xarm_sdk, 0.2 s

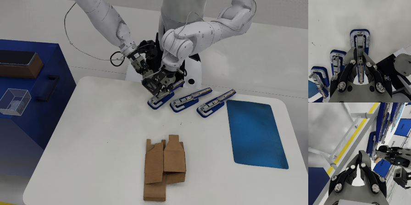R 274 -143 31, 48 61 -63, 38 50 78, 0. L 378 -83 46, 19 -20 -96, -70 -71 1, 10. Camera 926 -90 729, -59 -2 -81, -7 100 3
right.set_servo_cartesian([274.1, -143.3, 30.8, 129.1, 0.4, 142.0])
right.set_gripper_position(0)
left.set_servo_cartesian([377.8, -82.7, 46.2, 179.6, -16.0, -44.6])
left.set_gripper_position(75)

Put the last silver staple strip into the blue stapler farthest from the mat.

right.set_servo_cartesian([274.0, -143.2, 30.6, 129.2, 0.4, 142.0])
left.set_servo_cartesian([377.8, -82.8, 44.6, 179.6, -15.9, -44.7])
left.set_gripper_position(0)
